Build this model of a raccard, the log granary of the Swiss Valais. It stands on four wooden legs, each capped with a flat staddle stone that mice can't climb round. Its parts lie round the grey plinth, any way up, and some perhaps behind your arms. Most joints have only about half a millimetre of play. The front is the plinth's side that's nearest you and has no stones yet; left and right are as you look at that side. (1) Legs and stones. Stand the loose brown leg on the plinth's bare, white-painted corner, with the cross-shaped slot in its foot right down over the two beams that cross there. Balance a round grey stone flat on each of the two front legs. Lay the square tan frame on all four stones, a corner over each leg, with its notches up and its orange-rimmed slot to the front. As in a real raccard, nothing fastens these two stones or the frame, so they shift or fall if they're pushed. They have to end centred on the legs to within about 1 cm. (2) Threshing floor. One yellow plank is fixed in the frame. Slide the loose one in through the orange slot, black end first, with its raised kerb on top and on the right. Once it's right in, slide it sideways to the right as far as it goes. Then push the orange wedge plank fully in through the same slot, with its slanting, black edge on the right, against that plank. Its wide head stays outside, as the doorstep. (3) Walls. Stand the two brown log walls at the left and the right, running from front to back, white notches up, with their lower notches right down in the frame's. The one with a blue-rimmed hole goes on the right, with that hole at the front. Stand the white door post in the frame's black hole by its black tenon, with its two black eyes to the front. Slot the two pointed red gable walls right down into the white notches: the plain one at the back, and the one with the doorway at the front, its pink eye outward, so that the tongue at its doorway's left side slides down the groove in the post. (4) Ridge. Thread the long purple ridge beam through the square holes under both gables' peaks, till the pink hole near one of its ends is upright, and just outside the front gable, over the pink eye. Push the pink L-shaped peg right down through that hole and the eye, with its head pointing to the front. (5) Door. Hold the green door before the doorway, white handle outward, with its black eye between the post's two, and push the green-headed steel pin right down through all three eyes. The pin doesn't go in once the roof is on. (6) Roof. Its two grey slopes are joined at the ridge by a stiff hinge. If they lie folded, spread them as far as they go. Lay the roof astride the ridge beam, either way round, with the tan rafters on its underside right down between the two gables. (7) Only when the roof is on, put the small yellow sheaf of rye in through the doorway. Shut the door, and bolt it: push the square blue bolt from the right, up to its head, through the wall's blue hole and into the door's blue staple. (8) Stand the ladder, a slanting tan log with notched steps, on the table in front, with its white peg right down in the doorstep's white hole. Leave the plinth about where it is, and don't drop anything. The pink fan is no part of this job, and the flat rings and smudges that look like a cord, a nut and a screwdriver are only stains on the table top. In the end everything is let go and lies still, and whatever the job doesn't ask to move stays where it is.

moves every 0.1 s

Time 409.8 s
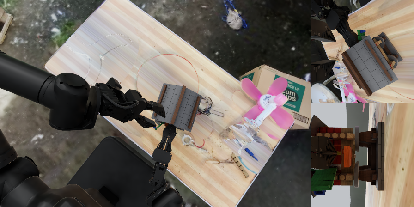C581 R523715259533510594406500533000e547684127 L507675259556580478571468563042e391601280

R501502503
R502501505
R503499507
R504498509
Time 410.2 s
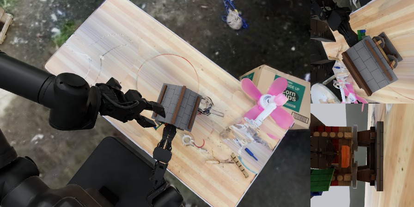C581 R523716261533511594406500533000e547684128 L507675259556580478571468563042e391601280

R503498507
R503498507
R503499507
R504498508
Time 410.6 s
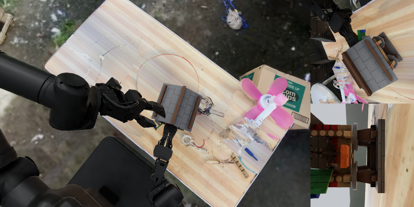C581 R524716264533511594406500533000e547685130 L507675259556580478571468563042e391601280

R503498506
R503498507
R504499508
R504498506
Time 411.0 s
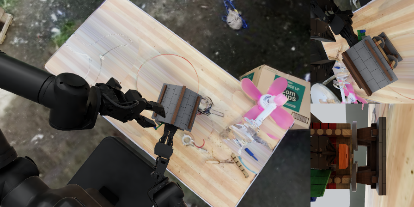C581 R525716266533511594406500533000e547685132 L507675259556580478571468563042e391601280

R503498505
R502498505
R502498504
R502498503
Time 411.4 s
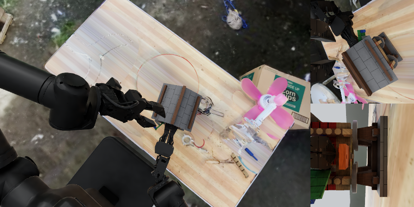C581 R525716267533511594406500533000e547686132 L507675259556580478571468563042e391601280

R502499502
R501498502
R501498502
R501498502
R501498501
R501499501
R501499501
R501499501
R501498501
R501498501
R501498501
R501499501
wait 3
R499499495 L496507500493497500486
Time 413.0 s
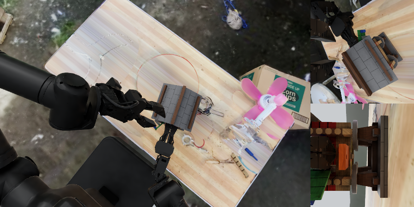C581 R525716267533511594406500533000e547686133 L507675259556580478571468563042e391601280

R497499490 L493514500487493500486
R494501485 L491519502483490500490
R492502483 L491517501482490500500
R493502483 L492516502482490501500
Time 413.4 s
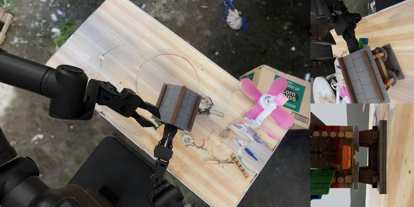C581 R524715262533510594406500534000e547684129 L503681259560573466561486578029e385610283

R493502484 L493516502482491501500
R492503481 L493515502482490500500
R491503478 L492515501482490501500
R490503476500500500527 L493514501483490501500
